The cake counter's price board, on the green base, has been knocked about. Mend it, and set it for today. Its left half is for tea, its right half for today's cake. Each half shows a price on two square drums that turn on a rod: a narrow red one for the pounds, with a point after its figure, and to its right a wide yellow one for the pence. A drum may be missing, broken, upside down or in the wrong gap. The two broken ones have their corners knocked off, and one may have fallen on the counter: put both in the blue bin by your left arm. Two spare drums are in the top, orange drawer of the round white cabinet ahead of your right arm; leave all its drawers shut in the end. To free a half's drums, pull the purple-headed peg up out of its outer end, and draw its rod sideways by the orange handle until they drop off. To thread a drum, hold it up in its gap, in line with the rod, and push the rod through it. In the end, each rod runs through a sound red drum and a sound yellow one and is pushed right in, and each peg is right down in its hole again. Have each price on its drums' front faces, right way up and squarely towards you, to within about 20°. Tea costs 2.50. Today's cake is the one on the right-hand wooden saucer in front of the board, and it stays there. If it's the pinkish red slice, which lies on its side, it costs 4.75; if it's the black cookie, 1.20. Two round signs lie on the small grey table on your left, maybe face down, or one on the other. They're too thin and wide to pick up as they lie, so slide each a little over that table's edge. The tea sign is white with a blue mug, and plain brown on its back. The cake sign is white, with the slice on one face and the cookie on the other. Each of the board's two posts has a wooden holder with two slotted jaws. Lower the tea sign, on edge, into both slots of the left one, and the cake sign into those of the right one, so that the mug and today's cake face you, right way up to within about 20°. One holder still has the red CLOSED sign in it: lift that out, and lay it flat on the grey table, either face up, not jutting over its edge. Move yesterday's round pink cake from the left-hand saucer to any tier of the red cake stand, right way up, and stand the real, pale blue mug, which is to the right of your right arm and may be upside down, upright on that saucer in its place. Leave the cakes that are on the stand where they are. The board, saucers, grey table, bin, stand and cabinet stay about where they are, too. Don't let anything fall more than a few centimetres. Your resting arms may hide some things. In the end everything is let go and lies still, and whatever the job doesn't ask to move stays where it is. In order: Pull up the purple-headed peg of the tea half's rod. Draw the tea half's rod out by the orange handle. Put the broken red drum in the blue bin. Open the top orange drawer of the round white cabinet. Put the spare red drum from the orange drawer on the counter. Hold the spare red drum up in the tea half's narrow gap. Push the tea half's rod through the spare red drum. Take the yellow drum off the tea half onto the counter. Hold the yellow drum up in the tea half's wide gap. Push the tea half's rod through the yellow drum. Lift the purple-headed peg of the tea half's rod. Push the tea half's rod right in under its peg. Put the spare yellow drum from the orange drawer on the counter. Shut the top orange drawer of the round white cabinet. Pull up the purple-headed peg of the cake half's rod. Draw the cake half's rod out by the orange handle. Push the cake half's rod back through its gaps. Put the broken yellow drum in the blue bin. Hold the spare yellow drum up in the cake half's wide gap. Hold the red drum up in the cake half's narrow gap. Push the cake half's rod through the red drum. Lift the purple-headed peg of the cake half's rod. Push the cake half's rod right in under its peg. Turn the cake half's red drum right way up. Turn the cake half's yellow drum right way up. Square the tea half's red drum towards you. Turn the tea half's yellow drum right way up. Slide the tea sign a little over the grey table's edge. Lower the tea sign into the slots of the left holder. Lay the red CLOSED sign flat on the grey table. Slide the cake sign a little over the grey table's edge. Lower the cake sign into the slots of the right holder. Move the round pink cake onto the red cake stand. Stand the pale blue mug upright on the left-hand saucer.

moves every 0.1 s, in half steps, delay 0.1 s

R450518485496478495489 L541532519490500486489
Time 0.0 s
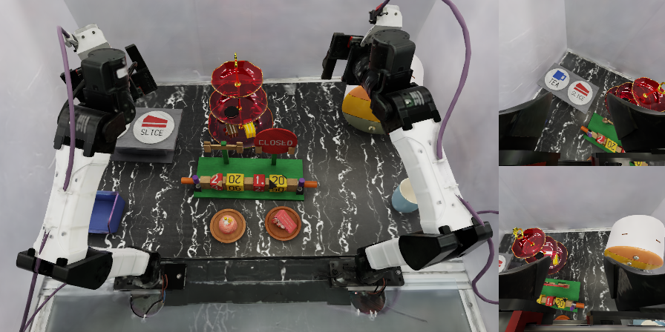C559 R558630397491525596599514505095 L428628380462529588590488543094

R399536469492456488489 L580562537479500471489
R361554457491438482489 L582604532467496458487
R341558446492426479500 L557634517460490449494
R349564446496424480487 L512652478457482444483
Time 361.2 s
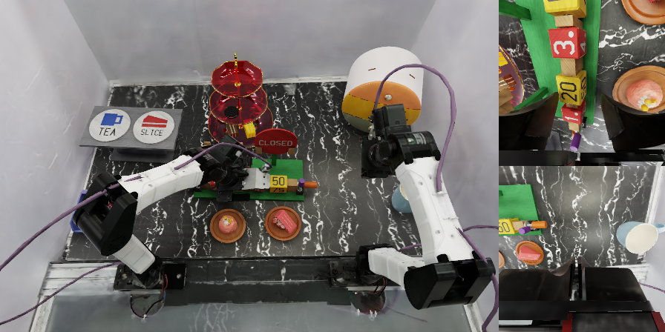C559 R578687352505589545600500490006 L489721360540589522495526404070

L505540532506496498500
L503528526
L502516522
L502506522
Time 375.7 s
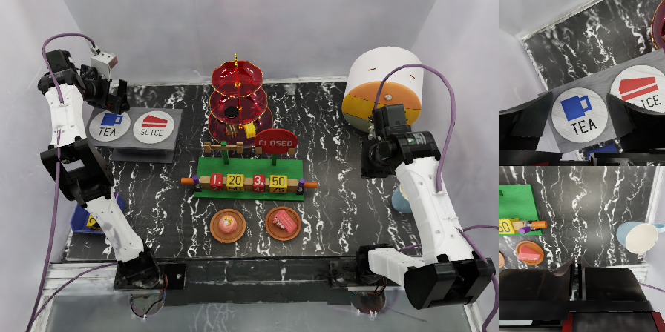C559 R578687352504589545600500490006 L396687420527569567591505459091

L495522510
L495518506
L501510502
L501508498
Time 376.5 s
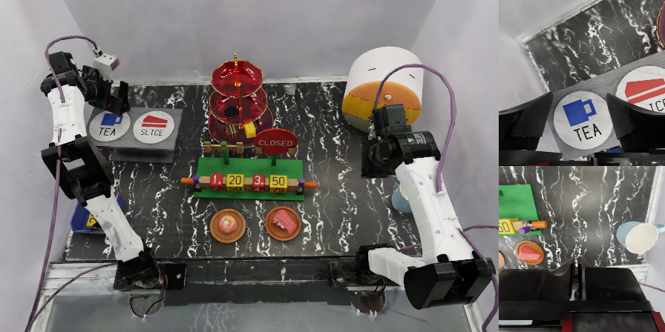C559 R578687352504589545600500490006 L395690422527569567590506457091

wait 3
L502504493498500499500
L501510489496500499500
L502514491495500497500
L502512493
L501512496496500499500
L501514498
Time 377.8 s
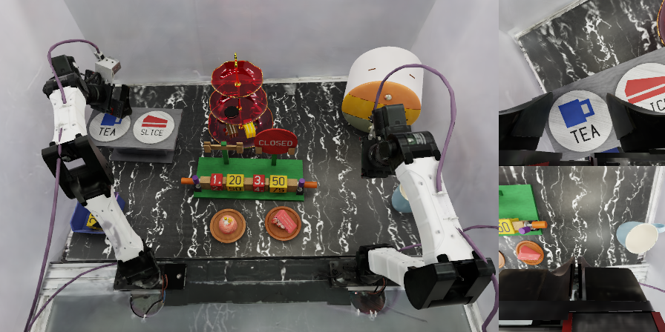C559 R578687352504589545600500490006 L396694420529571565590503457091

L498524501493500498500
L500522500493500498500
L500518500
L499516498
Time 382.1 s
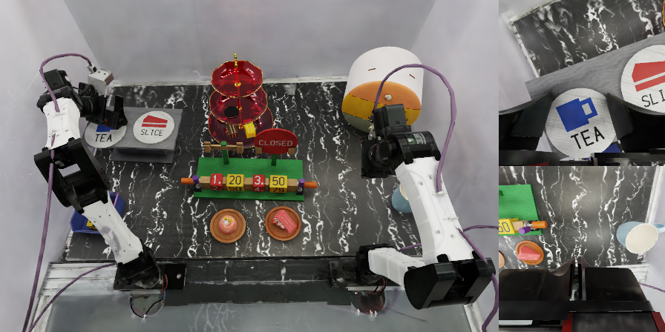C559 R578687352504589545600500490006 L392698414529570566592499460092

L487502454484488501500
L487502454484488501500
L490502457485490500500
L493502462487492500500
L497502468489494499500
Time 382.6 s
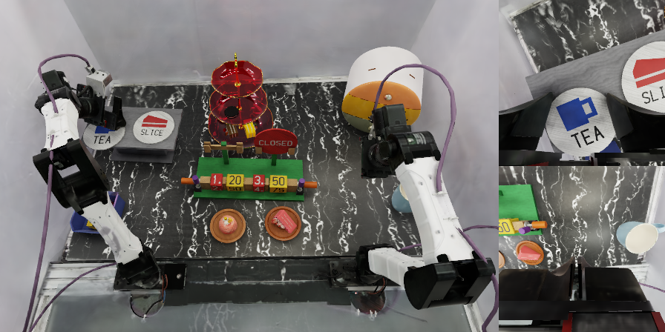C559 R578687352504589545600500490006 L390698411527572564593499463092

L500502479491496498500
L504502491
L506500498
L506500500
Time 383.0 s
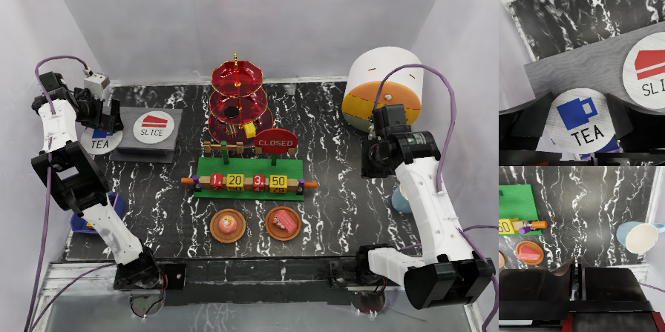C559 R578687352504589545600500490006 L389698408525574562594498465092

L506500500
L510498507
L512494513502504499500
L515484516504504501500
L516474520507504502500
L514454519511504503494
L509434516518504505494
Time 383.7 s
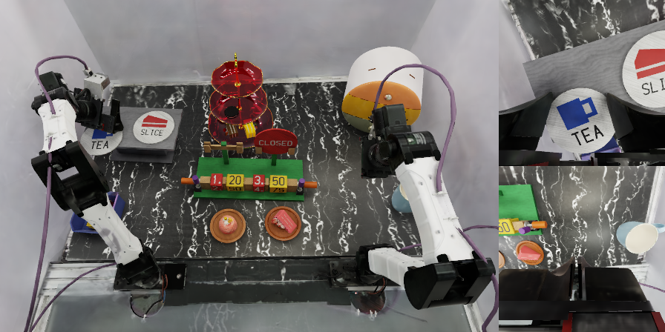C559 R578687352504589545600500490006 L389698407524575561594498465091

L508414514525504507494
L504392513532502511500
L505396524532504511500
L503410530532504511500
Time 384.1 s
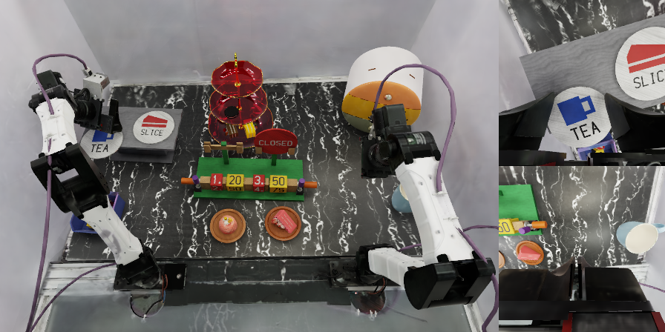C559 R578687352504589545600500490006 L391693404523576561594498466085

L500434535528506509500
L497446538525506507500
L497448540527506507500
L498446542528506509500
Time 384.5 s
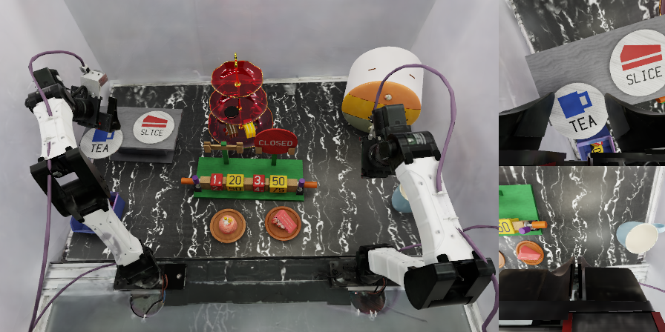C559 R578687352504589545600500490006 L391691403523575561594499466085

L496448543528506509500
L497450538525506507500
L499458532523504506500
L502472522516504504500
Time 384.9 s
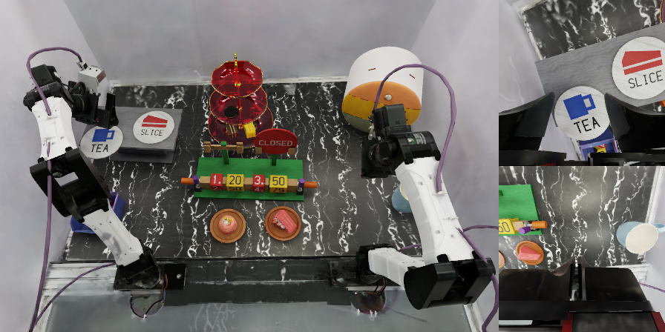C559 R578687352504589545600500490006 L390687406521571567594504466085

L504484513509504502500
L504496505
L502504501
L502506499
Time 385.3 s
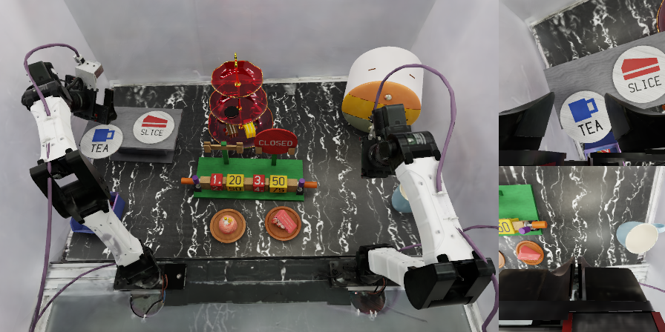C559 R578687352504589545600500490006 L390684408522568570593506465085

L500508500
L500506500
L500508500
L500506500
L499508498
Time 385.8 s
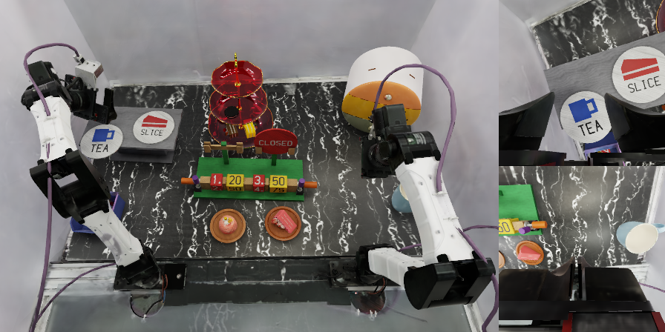C559 R578687352504589545600500490006 L390684408522568570593507465085

L499510498
L501510498
L501510498
L501510498
L499510498
L499510498
L509484452512506519494
L520460405528512540494
L523434362543520561491
L513384359562524578495
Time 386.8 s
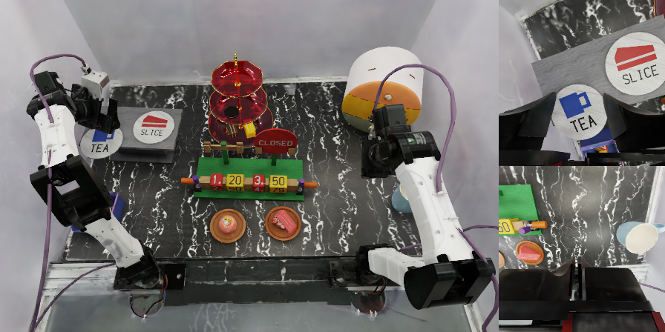C559 R578687352504589545600500490006 L396687395522569569591512459078

L479372371571524588490
L461404372567522587493
L447450376557524581491
L445476381552528579495
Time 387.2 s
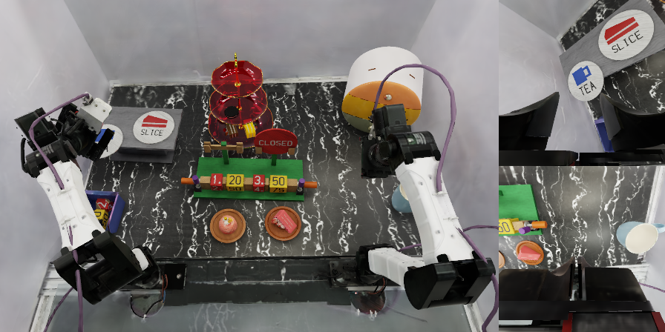C559 R578687352504589545600500490006 L393669371504547588573559465067

L446498407551534581491
L455514432551540583494
L470546482551544581494
L475568515551544581500
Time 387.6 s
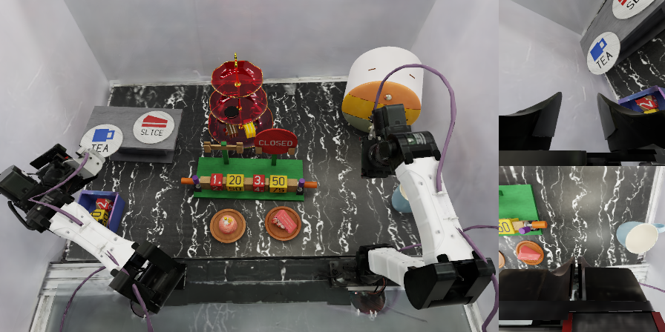C559 R578687352504589545600500490006 L381675355499528596547585475059

L483582549550540579500
L477580563550534579500
L476570569548528572500
L483580571544524566500
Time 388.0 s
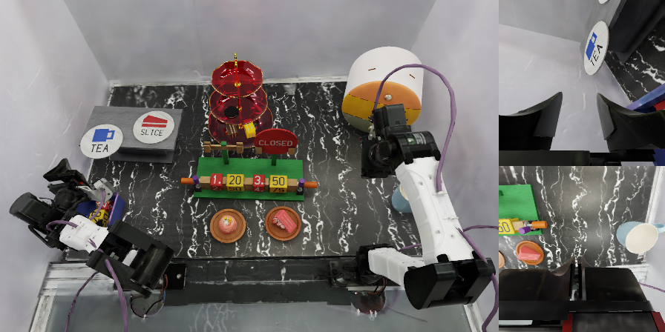C559 R578687352504589545600500490006 L378691362510514599524596484057

L500574565535522550500
L513570559528522533500
L518544541522516527500
L519510522519510522500
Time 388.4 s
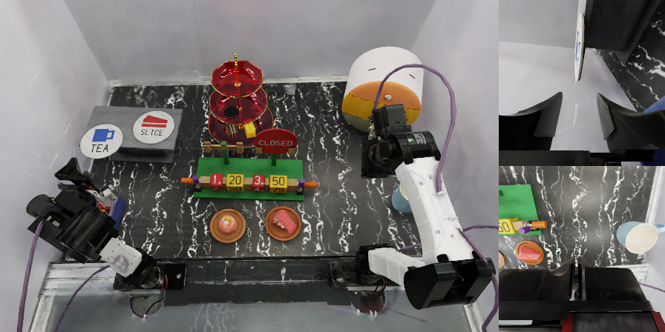C559 R578687352504589545600500490006 L377706371519508598513599490057

L511472503517502522500
L507474496510498512500
L508490493
L508498493
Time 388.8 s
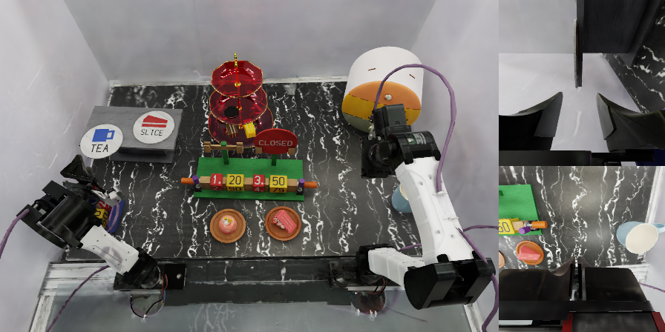C559 R578687352504589545600500490006 L377702372521503598502600497056

L508502493
L507502494
L501498498
L498496499
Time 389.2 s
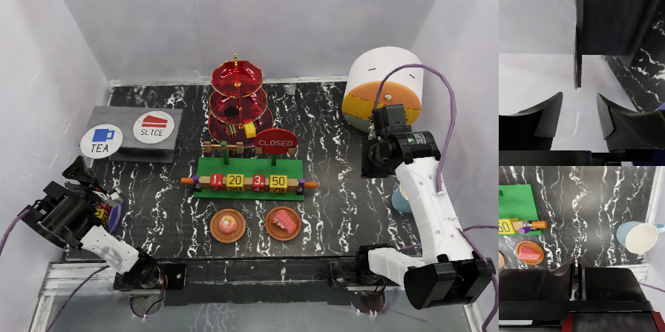C559 R578687352504589545600500490006 L379703372521503598504600497056

L498496499
L498496499
hold
hold
